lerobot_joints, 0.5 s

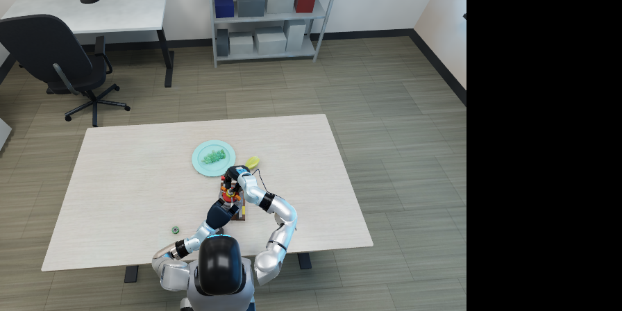R joints -90 -50 64 -1 11 48 27, 342 -50 236, -40 59 -71, 89 45 -13, 9, tips -53 75 111, -48 90 118, -62 49 36. L joints -35 29 -54 -29 75 25 12, 262 -48 223, 66 -47 -59, 11 -71 69, 13, tips 0 71 122, 0 92 128, 42 42 54. Camera -154 -32 1215, 56 -3 -83, -7 -100 -1
{"right_j1.pos": -90.1, "right_j2.pos": -50.1, "right_j3.pos": 63.9, "right_j4.pos": -0.9, "right_j5.pos": 11.4, "right_j6.pos": 47.7, "right_j7.pos": 26.6, "right_grip.pos": 9, "right_thumb_x.pos": -52.5, "right_thumb_y.pos": 74.5, "right_thumb_z.pos": 110.9, "right_index_x.pos": -48.0, "right_index_y.pos": 89.6, "right_index_z.pos": 118.1, "right_middle_x.pos": -62.0, "right_middle_y.pos": 48.8, "right_middle_z.pos": 35.9, "left_j1.pos": -34.9, "left_j2.pos": 28.7, "left_j3.pos": -53.8, "left_j4.pos": -29.3, "left_j5.pos": 75.2, "left_j6.pos": 24.6, "left_j7.pos": 12.4, "left_grip.pos": 14, "left_thumb_x.pos": 0.4, "left_thumb_y.pos": 71.5, "left_thumb_z.pos": 121.6, "left_index_x.pos": 0.0, "left_index_y.pos": 92.3, "left_index_z.pos": 127.8, "left_middle_x.pos": 41.8, "left_middle_y.pos": 41.8, "left_middle_z.pos": 54.1}

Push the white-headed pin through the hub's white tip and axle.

{"right_j1.pos": -89.9, "right_j2.pos": -50.2, "right_j3.pos": 64.1, "right_j4.pos": -0.8, "right_j5.pos": 11.4, "right_j6.pos": 47.6, "right_j7.pos": 26.8, "right_grip.pos": 0, "right_thumb_x.pos": -52.5, "right_thumb_y.pos": 74.6, "right_thumb_z.pos": 110.8, "right_index_x.pos": -48.0, "right_index_y.pos": 89.6, "right_index_z.pos": 118.1, "right_middle_x.pos": -62.0, "right_middle_y.pos": 48.8, "right_middle_z.pos": 35.9, "left_j1.pos": -34.7, "left_j2.pos": 28.4, "left_j3.pos": -53.1, "left_j4.pos": -29.0, "left_j5.pos": 75.2, "left_j6.pos": 25.0, "left_j7.pos": 14.2, "left_grip.pos": 0, "left_thumb_x.pos": 0.4, "left_thumb_y.pos": 71.5, "left_thumb_z.pos": 121.6, "left_index_x.pos": 0.1, "left_index_y.pos": 92.6, "left_index_z.pos": 127.9, "left_middle_x.pos": 41.8, "left_middle_y.pos": 41.8, "left_middle_z.pos": 54.1}
